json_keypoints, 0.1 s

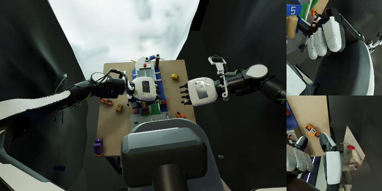R 367 -182 125, -25 0 -97, 5 -100 -1, 28, tips 43 100 66, 46 47 72, 22 75 5, 35 74 -9, 46 75 -28. L 384 17 70, -49 -15 -86, 14 -99 9, 23, tips 39 -98 71, 39 -48 73, 22 -73 14, 35 -74 -2, 50 -73 -16. Camera 22 43 765, 51 -3 -86, -4 -100 1
{"right": {"points": [396.8, -182.1, 241.4, 365.5, -158.8, 125.4, 367.8, -206.2, 125.0], "thumb": [43.4, 99.8, 65.7], "index": [45.6, 46.6, 71.6], "middle": [21.7, 74.5, 5.1], "ring": [34.9, 74.4, -8.9], "little": [46.2, 74.7, -28.1]}, "left": {"points": [442.7, 34.7, 173.1, 386.6, -4.6, 72.3, 380.5, 37.9, 68.3], "thumb": [39.4, -97.9, 71.5], "index": [39.0, -48.4, 73.3], "middle": [21.9, -73.2, 13.7], "ring": [35.5, -73.9, -1.9], "little": [50.5, -73.2, -16.1]}}

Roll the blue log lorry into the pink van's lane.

{"right": {"points": [396.7, -182.1, 241.3, 365.5, -156.8, 125.3, 367.9, -208.1, 124.9], "thumb": [43.4, 99.6, 65.7], "index": [45.6, 47.0, 71.5]}, "left": {"points": [451.8, 34.6, 172.4, 394.7, 6.5, 70.1, 391.9, 26.3, 68.2], "thumb": [39.4, -98.0, 71.5]}}
